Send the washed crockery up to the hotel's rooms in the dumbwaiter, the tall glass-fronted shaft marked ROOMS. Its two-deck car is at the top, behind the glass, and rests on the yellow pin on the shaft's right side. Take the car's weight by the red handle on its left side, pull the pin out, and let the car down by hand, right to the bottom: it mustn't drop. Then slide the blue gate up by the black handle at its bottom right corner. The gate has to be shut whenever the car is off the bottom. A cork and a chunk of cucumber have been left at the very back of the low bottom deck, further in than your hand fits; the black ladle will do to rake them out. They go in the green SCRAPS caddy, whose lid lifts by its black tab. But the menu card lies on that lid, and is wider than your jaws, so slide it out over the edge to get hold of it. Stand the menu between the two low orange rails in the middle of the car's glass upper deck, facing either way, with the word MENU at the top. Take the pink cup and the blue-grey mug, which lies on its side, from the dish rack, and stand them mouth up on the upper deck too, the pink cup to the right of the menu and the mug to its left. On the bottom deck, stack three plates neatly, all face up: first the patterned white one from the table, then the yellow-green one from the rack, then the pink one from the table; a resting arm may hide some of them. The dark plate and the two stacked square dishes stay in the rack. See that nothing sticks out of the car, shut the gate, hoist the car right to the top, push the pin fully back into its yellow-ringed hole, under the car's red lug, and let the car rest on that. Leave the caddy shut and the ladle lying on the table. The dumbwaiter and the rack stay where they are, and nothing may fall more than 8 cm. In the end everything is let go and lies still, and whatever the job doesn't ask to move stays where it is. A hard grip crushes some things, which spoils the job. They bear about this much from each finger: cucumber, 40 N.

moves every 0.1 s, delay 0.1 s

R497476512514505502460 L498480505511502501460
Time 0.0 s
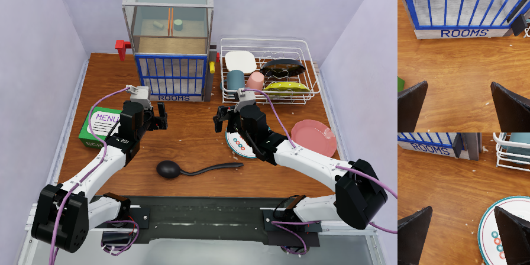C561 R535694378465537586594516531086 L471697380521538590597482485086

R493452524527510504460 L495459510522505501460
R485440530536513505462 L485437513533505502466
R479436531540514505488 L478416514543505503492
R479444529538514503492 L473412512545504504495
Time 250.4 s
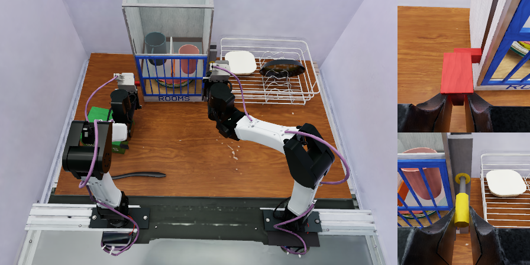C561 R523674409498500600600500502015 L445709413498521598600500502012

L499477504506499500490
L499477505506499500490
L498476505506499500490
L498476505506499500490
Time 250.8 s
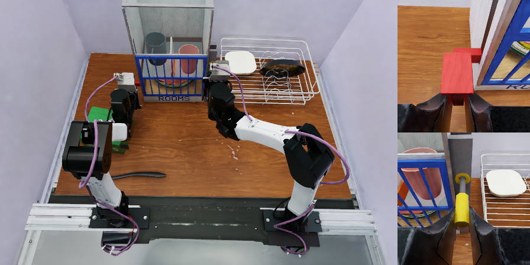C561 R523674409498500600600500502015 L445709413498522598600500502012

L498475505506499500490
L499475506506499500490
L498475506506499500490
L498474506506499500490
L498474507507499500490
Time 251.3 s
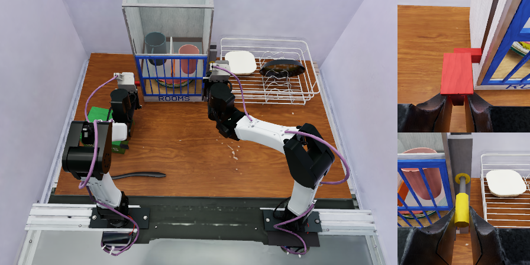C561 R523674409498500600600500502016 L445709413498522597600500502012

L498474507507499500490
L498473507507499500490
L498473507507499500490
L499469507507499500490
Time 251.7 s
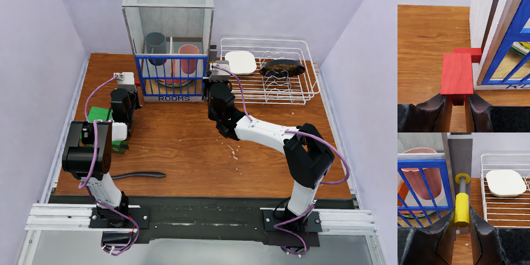C561 R523674409498500600600500502016 L445709413498523597600500502012

L499465507507499500490
L498456507507499500490
L498446506508499500490
L498436506509499500490
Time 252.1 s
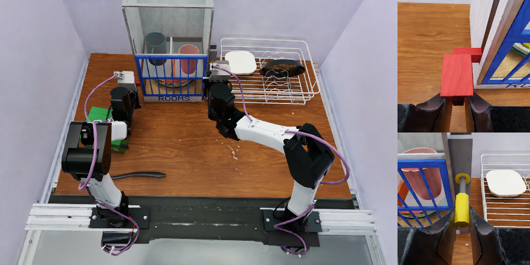C561 R523674409498500600600500502016 L445708413498525597600500502012

L498429506510499500490
L498427506510499500490
L498427505510499500490
L498426505510499500490
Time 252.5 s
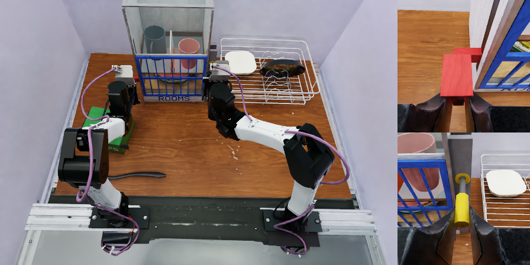C561 R523674409498499600600500502016 L445701413498525597600500502012

L498424505510499500490
L498423505510499500490
L497422505510499501490
L498420505510499501490
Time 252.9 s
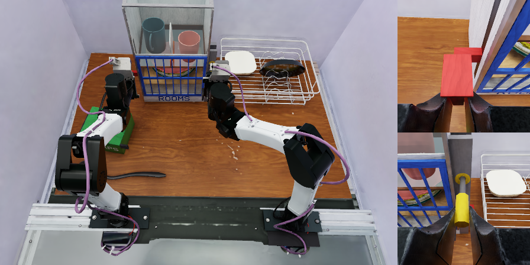C561 R523674409498499600600500502016 L445691413498526597600500503012

L498420505510499501490
L498420505511500501490
L497420505511499501490
L497421505511499501490
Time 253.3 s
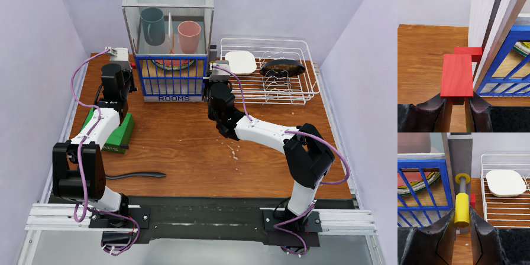C561 R523674409498499600600500502016 L445681413497526596600500503012

L499429505511500501490
L498429505511500501490
L498428505511499501490
L498423505511500501490
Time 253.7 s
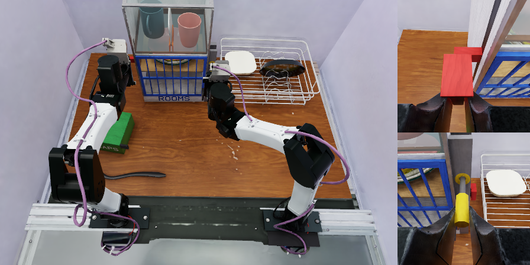C561 R523674408498499600600500502016 L445674413497527596600500503012

L498420505512500501490
L497423505512499501490
L499430505512500501490
L499434505513500501490
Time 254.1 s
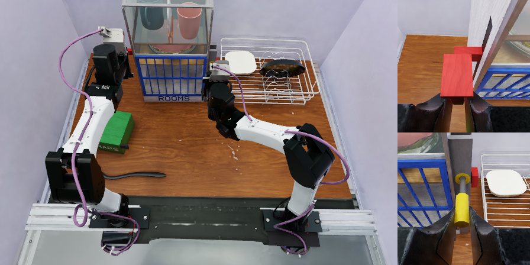C561 R523674408498499600600500502016 L445664412498528596600500503012

L498438505513499501490
L498439505513499501490
L498439505513499501490
L498440505513499501490
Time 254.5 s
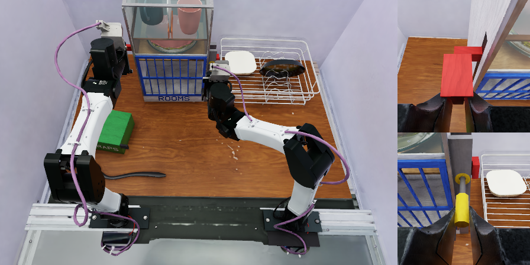C561 R523674408498499600600500502016 L445661412498528596600500503012

L498444505513500501490
L498444505513500501490
L498444505513500501490
L498443505513499501490
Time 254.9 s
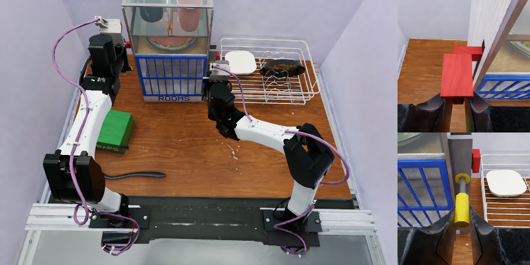C561 R523674408498499600600500502016 L445658412498528596600500503012

L499443505513499501490
L499443506514500501490
L498443506516500501490
L498443506516500501490
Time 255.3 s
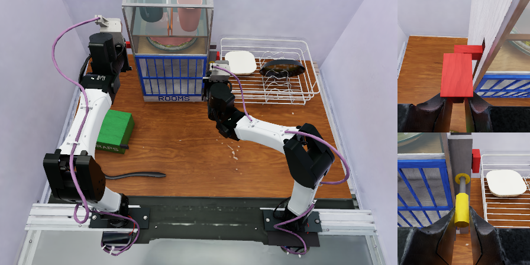C561 R523674408498499600600500502016 L445658412497531595600500503012

L499442506516500501490
L499442506516500501490
L498443506516500501490
L498443506517500501490
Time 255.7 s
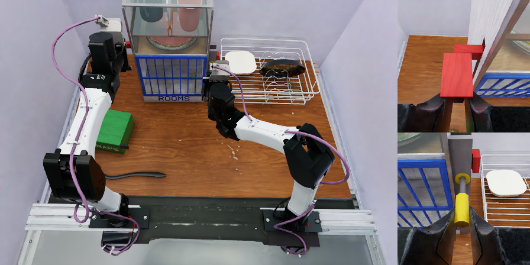C561 R523674408498499600600500502016 L445658412497531595600500503012

L498443507517500501490
L499443507517500501490
L499443507518500501490
L499443507518500501490
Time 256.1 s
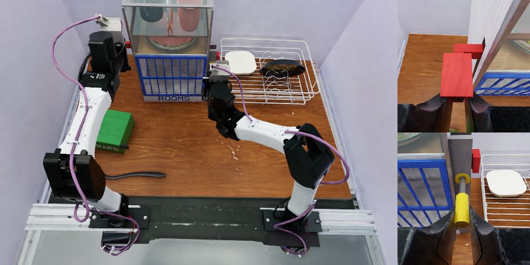C561 R523674408498499600600500502016 L445658412497533594600500503012

L499443507518500501490
L499443507518500501490
L499444507519500501490
L499444507519500501490
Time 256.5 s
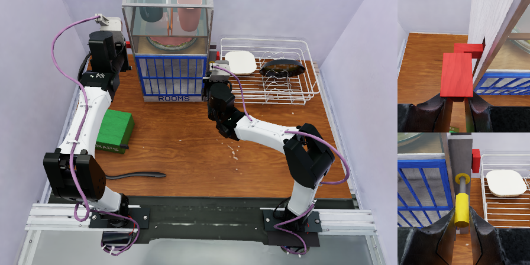C561 R523674408498499600600500502016 L445658412497533594600500503012

L498444507519500501490
R500500502 L498444507519500501490
R500500505 L498445507519500501490
R500500511 L499445507519500501490
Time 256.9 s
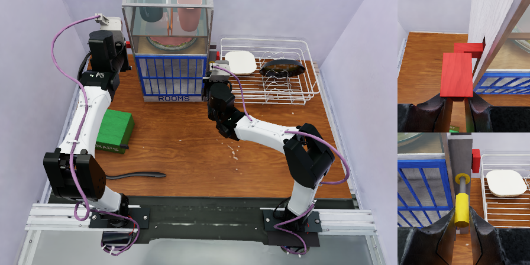C561 R523674409498499600600500502016 L445658412497534594600500503012

R499500515 L499444507520500501490
R500499515 L499445507520500501490
R500500514 L499444508520500501490
R500500512 L499444508520500501490
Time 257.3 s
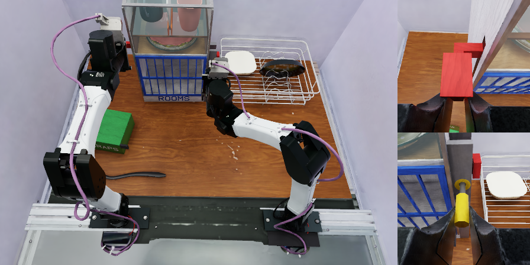C561 R522674412499499600600500501016 L445659412497535594600500503012

R500500512 L499445508520500501490
R500500512 L499445508520500501490
R501500510 L499445508520500501490
R501500509 L499445508521500501490
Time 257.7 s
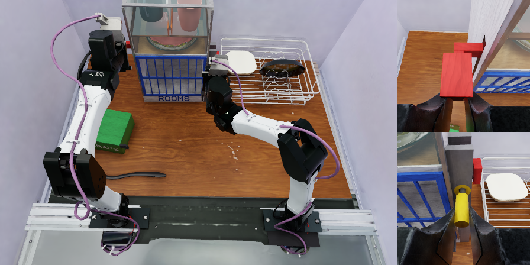C561 R522674415500499600600500500016 L445659412497535594600500503012

R501500509 L498445508521500501490
R501499508 L498445508521500501490
R501499506 L499445508521500501490
R501500504 L500445508521500501490
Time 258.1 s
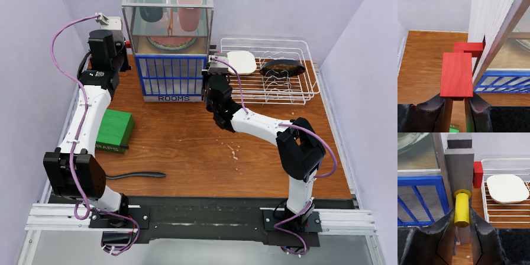C561 R522674417499499600600500501016 L445659412497535593600500503012

R501500503 L499446508521500501490
R501500503 L498445508521500501490
R501500502 L498446508521499501490
L498446508521500501490
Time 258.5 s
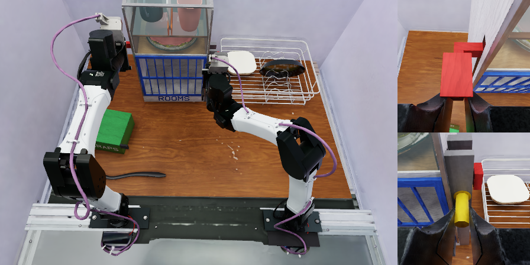C561 R522674417498499600600500502016 L445659412497536593600500503012

L499446508521500501490
L498446508521500501490
L499451508521500501490
R501500499 L499457507521500501490
L499470505521500501490
L499483504521500501490
L499496503520500501490
L500506502519499500490
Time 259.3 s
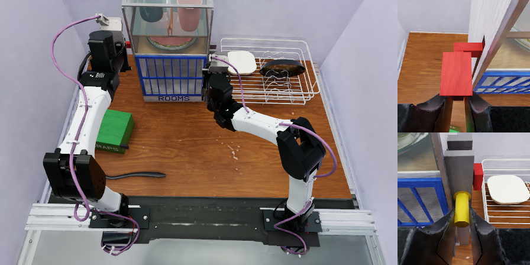C561 R522674417498499600600500502016 L445658412498531595600501502012

L500510501515499499490
L500518500511499499490
L500525500508499499490
L500530500506499499490
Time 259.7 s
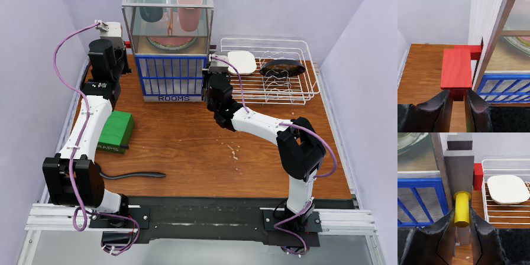C561 R522674417498499600600500502016 L445658412498521598600501502012

L501534499504499499490
L501537499
L501539499
L501541499
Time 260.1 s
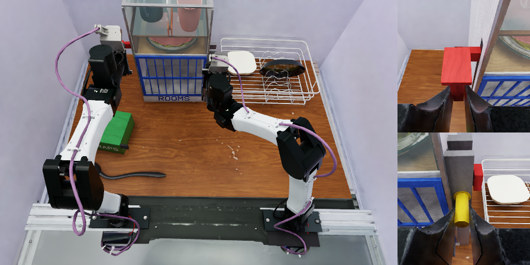C561 R522674417498499600600500502016 L445658412498516599600501502012

L501543498
L501544498
L501546498497499499490
L501546498496499499490
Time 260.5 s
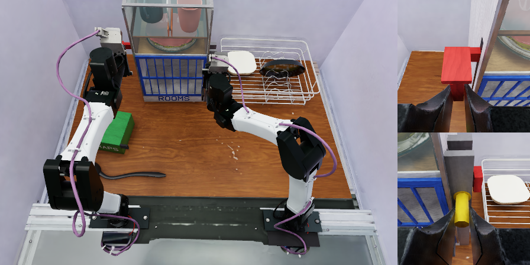C561 R522674417498499600600500502016 L445658412498513599600501502012

L501546498495499499490
L501546498494499499490
L501546498494499499490
L501546498494499499490
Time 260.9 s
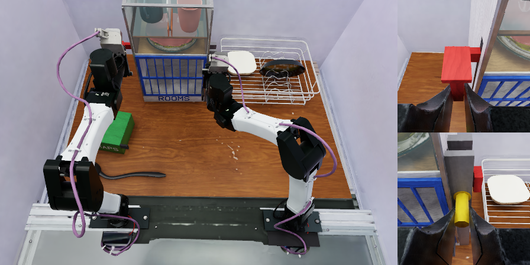C561 R522674417498499600600500502016 L445658412498512599600501502012

L501546498494499499490
L501545498494499499490
L501545498492499499490
L501545498491500499490
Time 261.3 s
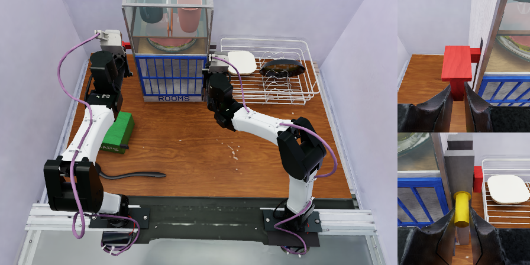C561 R522674417498500600600500502016 L445658411497509600600501503012

L501545498490500499490
L501544497489500499490
L502542497488500499490
L502541496486500499490
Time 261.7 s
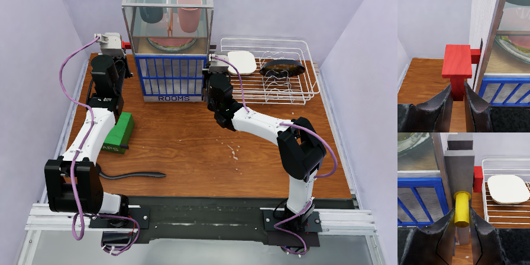C561 R522674417498500600600500502016 L445658411497504600600500503012

L502540495485501500490
L502541495485501500490
L502541495485501500490
L502541496485501500490
L503540495485501500490
L503541495485501500490
L502540495485501500490
L502540495485501500490
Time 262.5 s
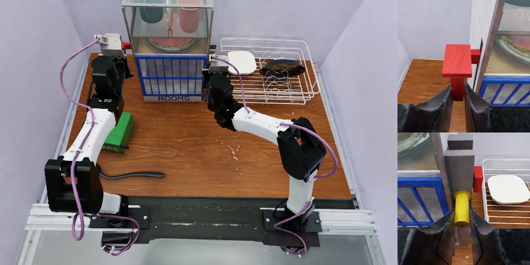C561 R522674417497500600600500503016 L445658411497503600600500503012

L502540496485501500490
L502540496485501499490
L502539495485501500490
R499499499500500500540 L502539495485501500539
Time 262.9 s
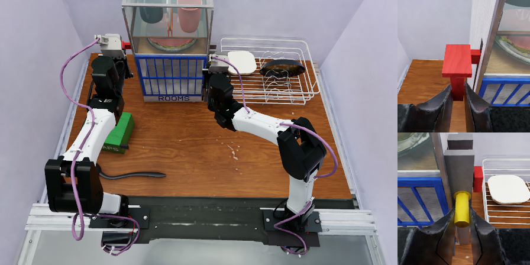C561 R522674417497500600600500503016 L445658411497503600600500503012

R499499500500500500540 L502539495485501500539
R499499500500500500540 L502537496485501499534
R499500500500500500508 L502519498491500499500
R499501500500500500505 L501505500496500499500
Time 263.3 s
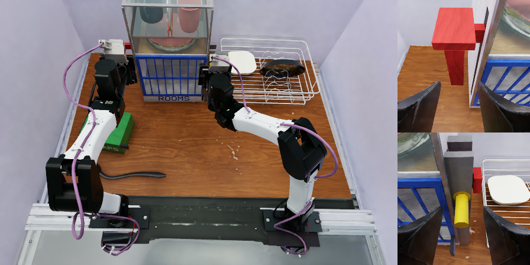C561 R522674417497499600600500503059 L445669410497516599600501503050

L501495501
L501491502
L501489503503500499500
L501488496502500499500
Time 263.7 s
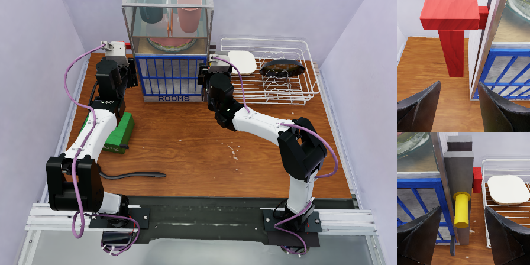C561 R522674417497499600600500503060 L445671409497519598600501503050

L501489489499500499500
R502500491500502501500 L500484480
R504499483500503501500 L500474471
R506500465500504501500 L501464461
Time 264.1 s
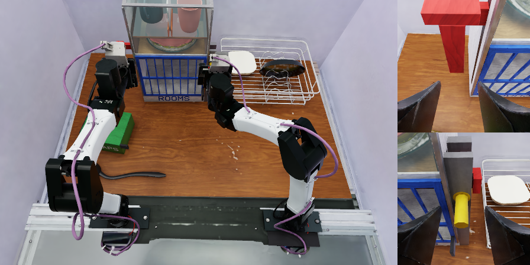C561 R523674417498499600600500502060 L445671407497523597600501503050

R506499451500504501500 L501462455504499500500
R502498436 L502473447503500500500
R500497429500501501500 L503487442
R499500436500500500500 L502500447500500500500
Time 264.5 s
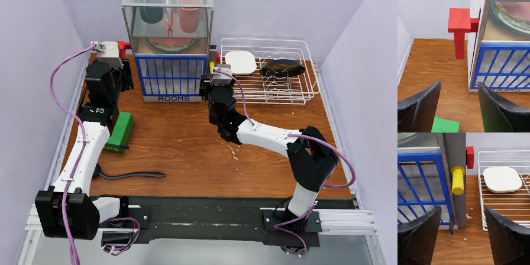C561 R524674402499500600600500501060 L445658394497517599600501503050

R499502445499499500500 L503510455499500500500
R501504469 L502514474
R502508485 L502516487496500500500
R503510497498502497500 L501516496496500500500
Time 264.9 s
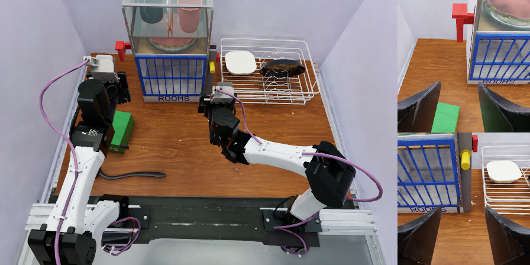C561 R522671385496498600600503504060 L446655381497513599600500503050

R502511499498501497500 L501516498496500500500
R502511499498501497500 L501514498497500500500
R501511499498501497500 L501513498497500500500
R500510499498501497500 L501511498
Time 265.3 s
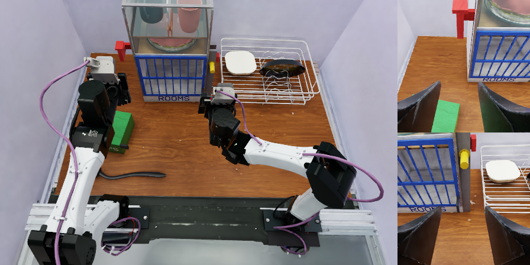C561 R523671385497498600600502503060 L446657381497515599600500503050

R500508500 L501505499
R499507500
R499507500 L500498499
R499507500 L499497499
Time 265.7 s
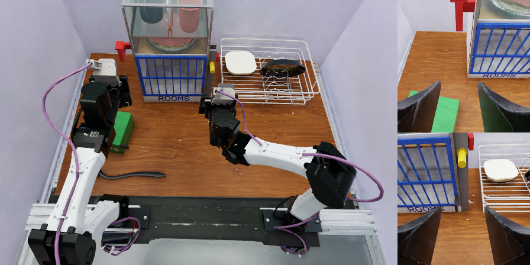C561 R524672385499499600600502501060 L446659381497517598600501503050

R498507500 L499497499
R498506500
R498506500
R499504500
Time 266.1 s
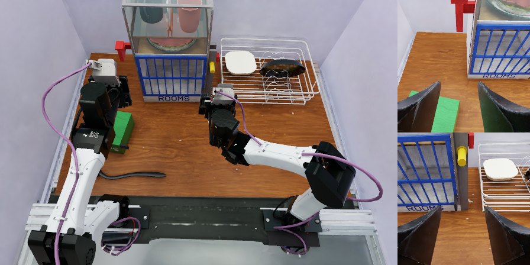C561 R524673385499500600600501501060 L446659381497517599600500503050

hold
hold
hold
hold
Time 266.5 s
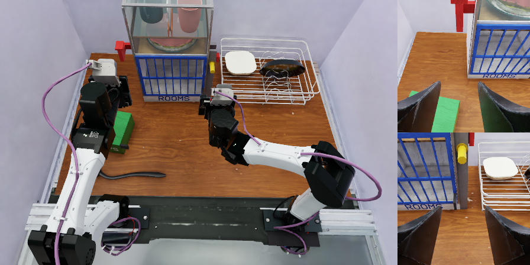C561 R523674385499500600600500501060 L446659381497517599600500503050

hold
hold
hold
hold
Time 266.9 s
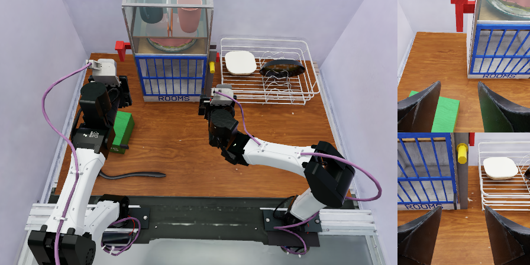C561 R523674385499500600600500501060 L446659381497517599600500503050

hold
hold
hold
hold
